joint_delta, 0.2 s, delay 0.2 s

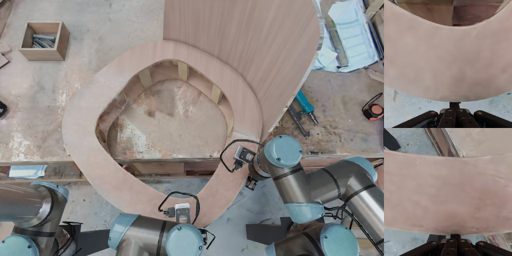R joints 107 -117 138 -111 -90 -223, 218 -242 145, -1 0 -100, 87 -50 0, 0. L joints -12 -90 118 -118 -90 -284, 34 -12 146, -1 0 -100, 4 -100 0, 0. Camera 80 -16 999, 34 -3 -94, -3 -100 2

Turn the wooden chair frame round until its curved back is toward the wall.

R500523487487501500500 L516495505501504514501
